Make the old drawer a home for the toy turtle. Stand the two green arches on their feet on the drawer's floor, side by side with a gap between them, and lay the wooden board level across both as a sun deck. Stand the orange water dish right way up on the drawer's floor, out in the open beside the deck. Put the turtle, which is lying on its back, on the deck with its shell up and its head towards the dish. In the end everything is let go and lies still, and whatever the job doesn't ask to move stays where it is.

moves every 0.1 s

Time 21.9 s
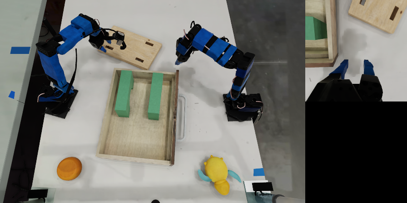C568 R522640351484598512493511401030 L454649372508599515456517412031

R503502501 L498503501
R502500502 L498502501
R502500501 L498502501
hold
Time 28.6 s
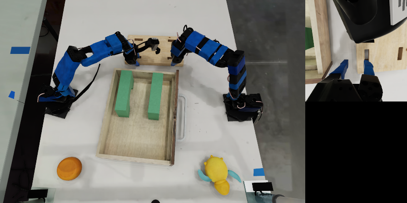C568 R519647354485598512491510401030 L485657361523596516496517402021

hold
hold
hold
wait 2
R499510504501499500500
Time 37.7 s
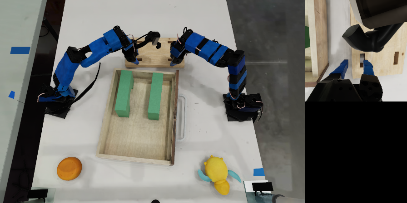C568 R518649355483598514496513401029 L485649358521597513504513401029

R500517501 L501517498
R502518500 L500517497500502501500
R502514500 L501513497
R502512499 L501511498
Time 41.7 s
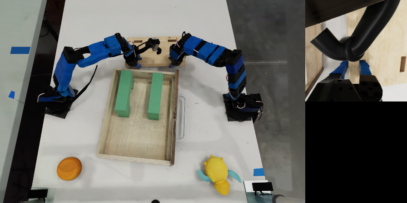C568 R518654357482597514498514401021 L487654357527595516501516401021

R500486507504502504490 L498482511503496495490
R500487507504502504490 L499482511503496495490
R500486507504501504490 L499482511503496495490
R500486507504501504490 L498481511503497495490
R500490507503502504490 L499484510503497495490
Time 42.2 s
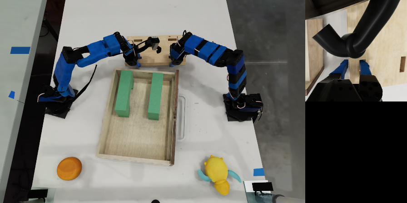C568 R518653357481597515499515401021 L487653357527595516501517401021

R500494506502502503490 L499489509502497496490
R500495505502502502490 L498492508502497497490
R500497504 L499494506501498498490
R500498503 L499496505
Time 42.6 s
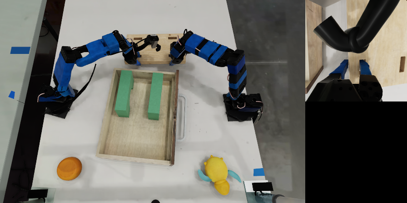C568 R517651357480597516498516401021 L487651358529594517502518402021

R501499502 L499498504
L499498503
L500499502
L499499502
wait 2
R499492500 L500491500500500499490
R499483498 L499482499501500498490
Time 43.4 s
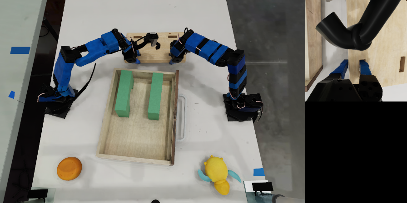C568 R519649359481597517495516401016 L484649361527594519507518402016

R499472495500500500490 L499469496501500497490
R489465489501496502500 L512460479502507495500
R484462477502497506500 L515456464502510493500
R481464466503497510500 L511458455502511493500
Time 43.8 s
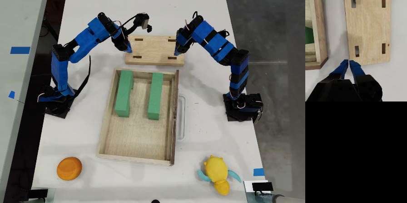C568 R520634356477595519488517402003 L480634360529594521515517403004

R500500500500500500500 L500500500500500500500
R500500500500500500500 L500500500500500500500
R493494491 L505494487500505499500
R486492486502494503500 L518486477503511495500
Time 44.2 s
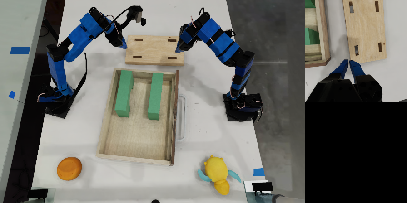C568 R522630356474594522484518403003 L476631362528593522521517404003

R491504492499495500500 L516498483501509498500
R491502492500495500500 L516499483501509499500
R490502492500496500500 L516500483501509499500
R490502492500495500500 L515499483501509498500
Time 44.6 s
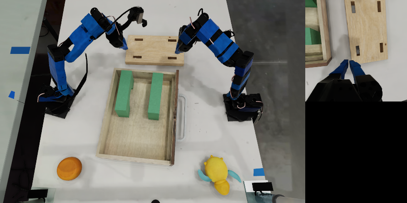C568 R521631355475595521486518403003 L477632361528594521519516403003

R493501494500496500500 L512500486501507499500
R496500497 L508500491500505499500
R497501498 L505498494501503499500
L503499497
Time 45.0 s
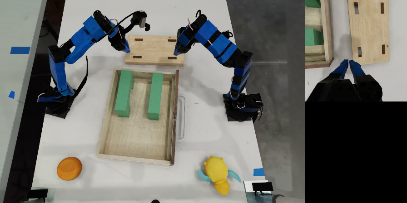C568 R520631354475595520488517402003 L479632358529594520515516402003

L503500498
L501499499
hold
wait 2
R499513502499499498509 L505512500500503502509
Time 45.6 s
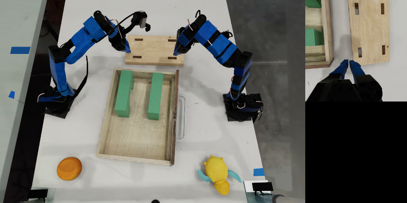C568 R519631355474594520488518402004 L480632358530593521514517403005

R498525505498499496509 L510525501499506504509
R500531505497499494516 L510530500498507506515
R501526505498498495511 L508524500499506505511
R501520504498499496507 L507518500500505503507
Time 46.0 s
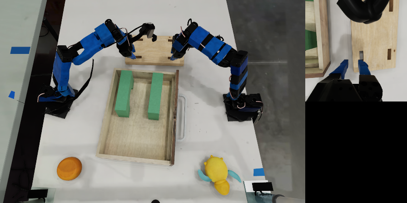C568 R518641356479596517492515402020 L483642359526595517506516401020

R501512503 L504510500500503501500
R501509503499499498510 L504508500500502502510
R501510503499499498509 L504510500500503502509
R501510503499500498506 L503510500500503502506
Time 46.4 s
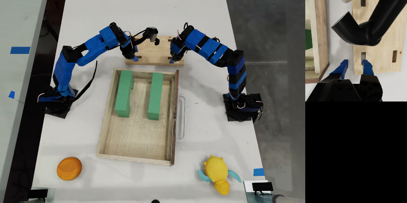C568 R518646356482597514494513401028 L485646359525595516503516401029

R501508503 L502508500500503502500
R500508503500499499500 L503509499500503502500
R501508503 L503507500
R501507503499500499500 L503507500500502501500
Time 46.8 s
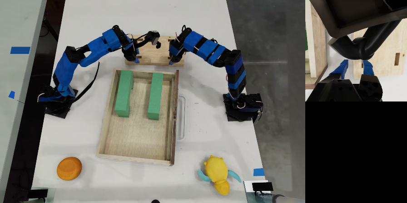C568 R517649356483598513495513401029 L486649359524596515500515401029

R501506503 L502505500
R501503502 L501503500
R502500502
R501500502
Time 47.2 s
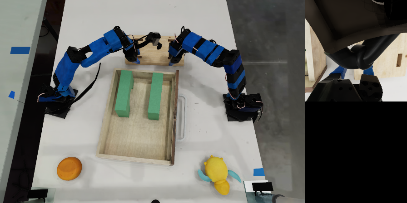C568 R517650356484598513495512401029 L487649359524596515500516401029

R502499503
R502500502
R502500502
R502500502
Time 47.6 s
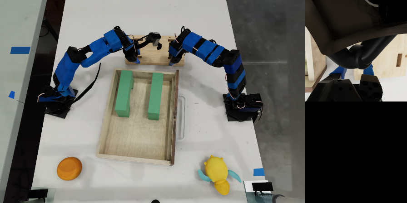C568 R517650357484598513495512401029 L487650359524596515499516401029

R501500502
hold
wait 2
R503506501499500499500 L496504504499498501500
R505513502 L492509508499496502500
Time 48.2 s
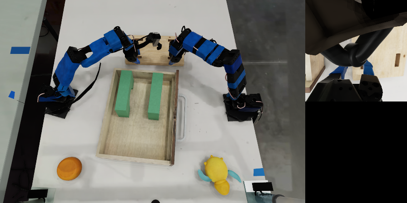C568 R517651358483598514495513401029 L487650359523596515499515401029

R504516502 L493514507499496502500
R502515500 L495516504
R501510499 L497511503
R501508499 L496510504
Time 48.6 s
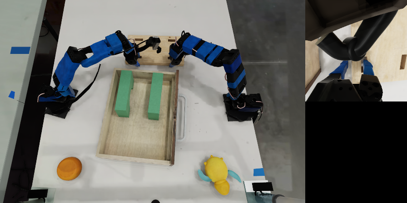C568 R518655358484598514495513401029 L486655359522596514499515401029

R500508499 L497509504
R501509499 L497510503
R501508499 L496509503
R501507499 L496507503
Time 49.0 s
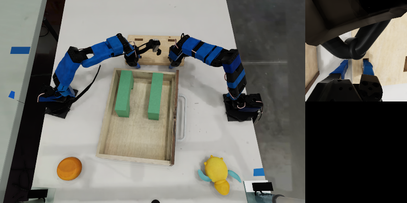C568 R518658358483598514495513401029 L486658359523596515500515401029

R501505501499500499487 L497504504500499500487
R501502503499500499487 L497503506500499500487
R501503503499500499480 L496503505499499502481
R501506500499500498484 L495507504498499503485
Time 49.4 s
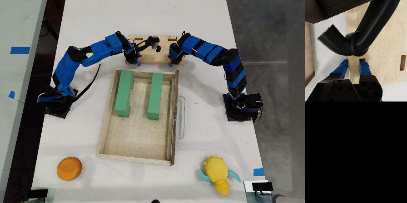C568 R518657360482597516494515401022 L486657362525595517501517401022

R501506498498500498485 L496507502499499502485
R501506497498499498485 L496506501499499502485
R501507497498499497485 L496507500498499503490
R501507496498499497490 L496507500498499503490
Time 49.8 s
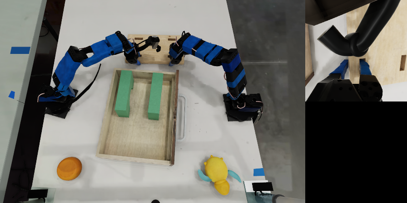C568 R518657361482597516494515401022 L486657362525595517501517402022

R501507496498500498490 L496506500
R501504498 L496506500
R502504498 L497506499
R502504498 L497505499
R502504498 L498505499
R502504498 L498504499
R501502499 L498504500
R501502499 L498503500
R501502499 L499502499
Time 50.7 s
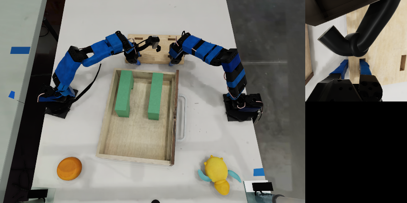C568 R518657361482597516494515401021 L486657362525595517501517401022

R501502499 L499502499
R501502499 L499502500
L499502499
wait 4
R501502499
R500498499 L500498500500500499490
R500496500500500500490 L500495500
R499492501501500501490 L501490501501500498490
R498488501502500502490 L501486501502499496490
R497484501502500503490 L502482501502499496490
R497480501503501503490 L502479501502499496490
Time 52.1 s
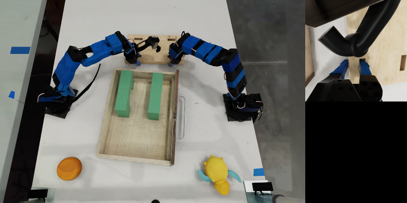C568 R517657360482597516494515401021 L486657361524596516501517401022

R497478500503500503490 L503475502503499495490
R497477500503500503490 L503472503504499494490
R497475501503500504490 L503469504504499493490
R497473502504501505490 L502469505504498493490
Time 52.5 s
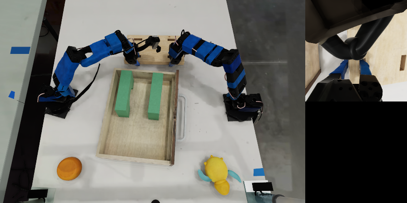C568 R517654358483598514494513401021 L486654359523596515500515401022

R496473502504501505490 L503468505504498492490
R496472502504500505490 L502467505504498492490
R497472501503500504490 L502467505504499493490
R496471501503501505490 L502466505505499492490
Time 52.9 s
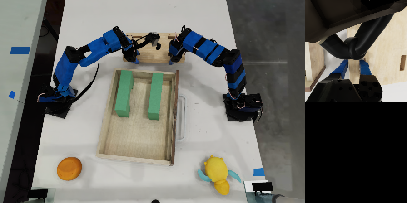C568 R517649357483598514494513401021 L486649359523596515500515401022

R496473501503501505490 L502467504505498492490
R497473500503500504490 L501468503504498492490
R498478501504500504490 L502472505504498492490
R498483502504500505490 L502476506505499492490
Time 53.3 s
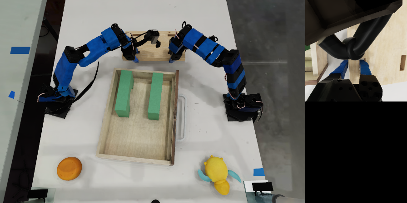C568 R517646357484598513495512401021 L485646358523596515500515401022

R497484502504500505490 L502478506504499493490
R497483503504500505490 L502478506504498492490
R497483502504500505490 L502478506505498492490
R498485502504500504490 L503478506505499492490
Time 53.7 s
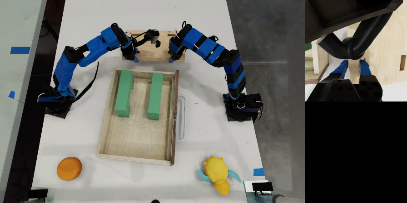C568 R517645356483598513495513401022 L485646358523596515500515401022

R498488502503500504490 L503481506504498493490
R498491502503501503490 L501486506503498495490
R498494502502500503490 L501490506503498495490
R499496503 L500492505502499496490
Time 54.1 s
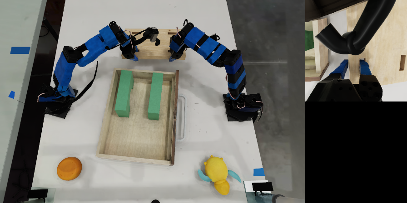C568 R517643356481597515495514401022 L485643358525595516500516401022

R499498502 L501495504501499498490
R499498501 L501496504
L501497502
hold
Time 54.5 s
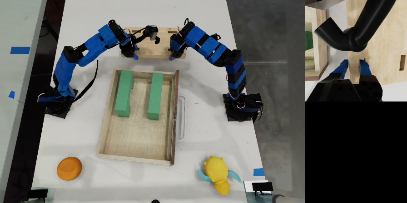C568 R517642357481597516494515401022 L485642358526595517500517401022

hold
hold
R500498499 L500497500500499499490
R499494498 L500494499
R498489497501501502490 L499489496501499497490
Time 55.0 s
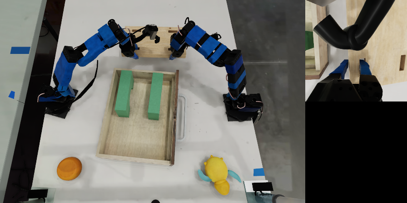C568 R517641357480597516494515401022 L485641358528594517501518402022

R498486495501501503490 L498486494501499497490
R499485493501502503490 L498485491500500498490
R499485492501501503490 L498486489499501499490
R498484489501501504490 L497487486499501499490
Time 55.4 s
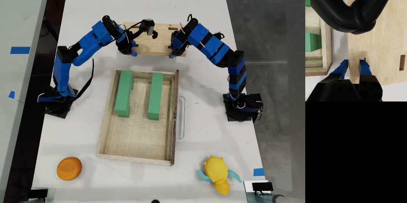C568 R516635355476595518492517402022 L485634356532593519503519402022

R497484488501502505490 L497487484499501499490
R497486485500501505490 L497488481498502499490
R497488484499501504490 L497489480
R495489481499501504490 L496491477497502500490
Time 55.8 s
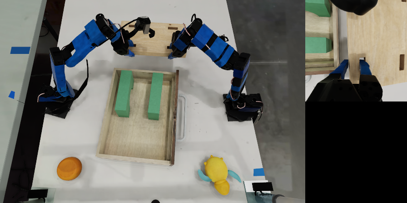C568 R514629349469593519490517402022 L483628351535592518503518402022

R494491479498500504490 L496493475497503500490
R494493477497500504490 L495495473496503501490
R494495475497499503490 L495496470496504501490
R493496474496499503490 L495497469496505502490
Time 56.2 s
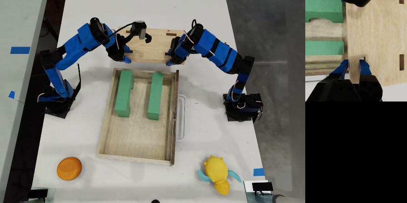C568 R513627341466592516488513402022 L481626343535592515503515401022

R493497473496499502490 L494498470496505502490
R493498473496498502490 L494498469496505501490
R493496473497497503490 L495498468496506500490
R493496473496497503490 L495497469497506499490
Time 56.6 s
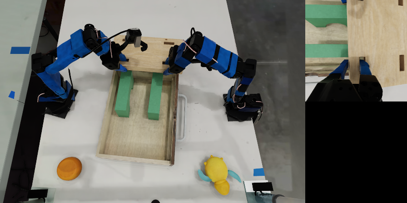C568 R510625330461592511489507401022 L479624332536593509501509400022

R493497472496497503490 L495497469497507499490
R493496472496497503490 L495498468496507499490
R493496471496497503490 L495498468496507499490
R492496471496496504490 L494499469496507500490
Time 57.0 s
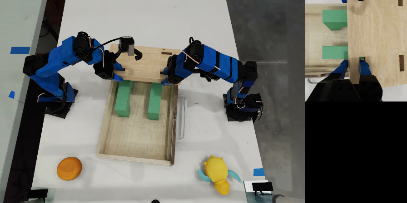C568 R508624320458591505489500401021 L477622323540591503499504400022

R491497471496496504490 L494499468496508500490
R491497471496496503490 L493500468496508501490
R490498470496495503490 L493501468496508501490
R490498472496495504490 L493502469496509502490
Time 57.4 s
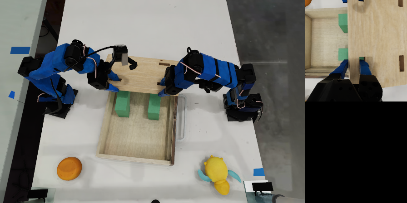C568 R505623310456590499490493401021 L475621313542591496496497400022

R491498473496495504490 L494502471497509502490
R491499475497496503490 L494504474498508504490
R492501476497495503490 L495506476498508504490
R494507483499496500490 L496513482501507508490
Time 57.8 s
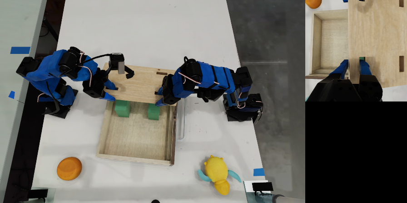C568 R504623303455589494491489401021 L473621306541591491494492400022

R496514487500496496490 L497520487503506512490
R497519491501497493490 L497525490504506514490
R498519494501498493490 L497527492505505516490
R498513496501498495490 L497519494504505512490
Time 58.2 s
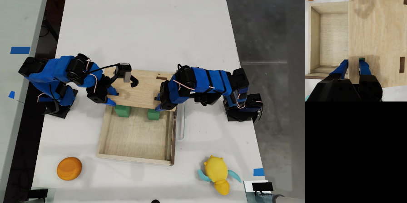C568 R504628301461592494492490401021 L473625304532594492493493400021

R498513497501499495508 L496521494504505512509
R498516498501499495500 L496523495504504512500
R498518498501499494500 L496523496504504512500
R498514499501500496500 L495518496504505510500
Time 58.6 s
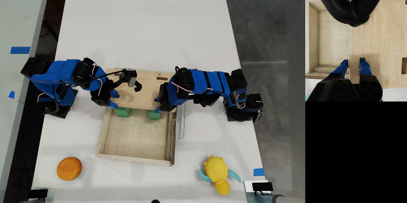C568 R504629301464593494492491401023 L473629304527596493493494400021

R498515500501500495514 L495518496503504510514
R498517499501499494500 L495519497503504510506
R499517500501499494500 L496518496503504509500
R501512500501500495492 L494517495503505509500
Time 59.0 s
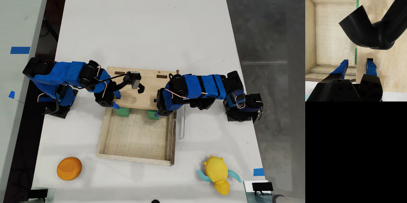C568 R503634299469595494494492401036 L474632305524597494495495400028

R501512501501501495490 L493518495503505509500
R500509501501500496492 L493515495503505508500
R500509500501499496493 L493512495503505508500
R501509500501499496493 L493511495503505508500
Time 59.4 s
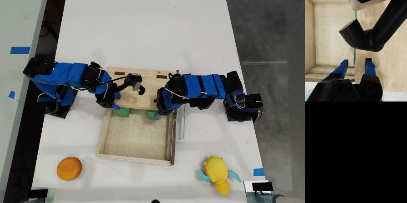C568 R503635300470595495493492401034 L474634305523597494495495400027

R501509500501500496493 L493511495502505507500
R501509500501500496490 L493511495503505508500
R501509500501499496490 L493511495503505508500
R500507500500500498504 L495508496502505505500
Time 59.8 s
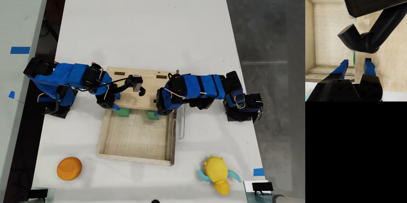C568 R503635300470595495493492401033 L474634305521598495494496400027

R501506500 L496506497501503504500
R500505500 L496506498501502504500
R501504500500500498490 L497505499501501503500
R501503500 L497504499501501503500
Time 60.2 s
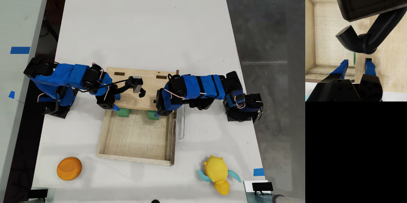C568 R503635299470595495493492401034 L474635304520598495493496400027

R500503500 L498503499
R500502500 L498503499
L498502499
L499502500
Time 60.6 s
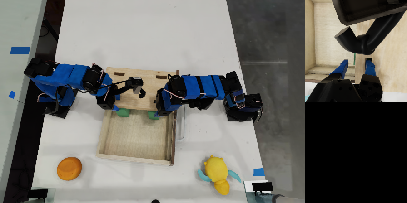C568 R503635299471595495493492401034 L473635304520598495492496400027

hold
R500501499500499499514 L499501498500501501505
R500501497 L499501496500502501505
R500495498500499502496 L499495497500502498500
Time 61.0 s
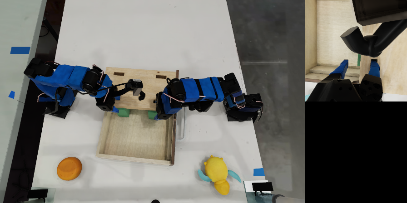C568 R503636297471596494496493400043 L473635303519598495490496401032

R500486504499501505490 L500488500499500495500
R500481503499501507491 L501483500498500493500
R500478502498500509493 L501479500497500492500
R499475501498500511494 L502475500496499489500
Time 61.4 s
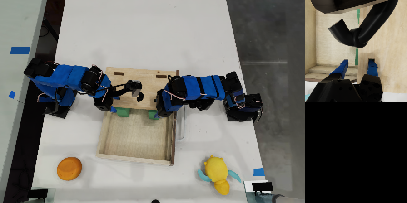C568 R503635299470595494495493400038 L471634303516599495489497401033

R499474499498500512495 L505472500495499486500
R498476498498499511500 L506477500496499487500
R498481499499499509500 L506483500497499490500
R498482499498500509500 L505485500497499491500
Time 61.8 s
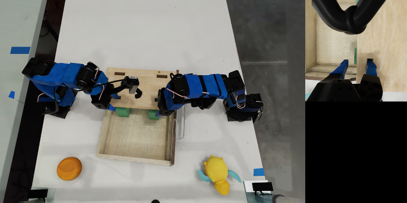C568 R504634299469595494494492400036 L472631303520598494489496401033

R498482498498500509500 L504486500497499491500
R498482498499499508500 L504486500497499491500
R497483498499499508500 L505486500497499491500
R499487500499500506500 L503491501498499495500
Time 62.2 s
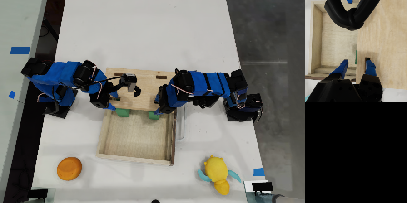C568 R503629299461592493495490401034 L472629303524597493489495401033

R501498500 L502494501499499496500
L501496500
L501498500
hold
